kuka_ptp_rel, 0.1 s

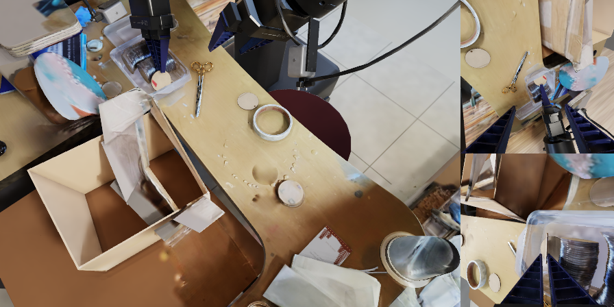R joints -61 -13 69 -63 -44 39 -22, 431 126 54, 39 46 -80, 10 -88 -46, 10. L joints -2 36 19 -108 70 83 16, 366 282 178, 42 -46 -78, 84 -13 53, 73. Camera 626 575 549, -30 -34 -89, -75 67 0

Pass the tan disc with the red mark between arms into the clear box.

R: PTP_REL {A1 0.12, A2 -1.39, A3 -0.26, A4 -3.00, A5 0.73, A6 1.38, A7 1.25}
R: GRIP(9.0)
L: GRIP(73.6)
